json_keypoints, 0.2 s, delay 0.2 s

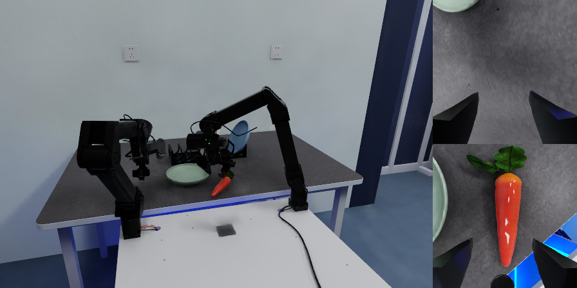R 189 -37 82, 25 -22 -94, -68 -73 -1, 63. L 218 258 115, 46 -2 -89, -89 5 -46, 54. Camera -829 246 594, 91 -25 -34, -26 -96 0
{"right": {"points": [159.1, -11.3, 195.5, 217.3, -6.8, 82.6, 160.2, -67.6, 81.6]}, "left": {"points": [163.1, 260.0, 221.3, 185.9, 260.1, 97.9, 251.1, 256.2, 131.9]}}

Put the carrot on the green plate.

{"right": {"points": [158.9, -11.5, 194.1, 216.2, -9.2, 80.8, 159.5, -69.8, 81.3]}, "left": {"points": [161.9, 259.6, 222.0, 183.5, 258.5, 98.3, 249.1, 253.3, 131.9]}}
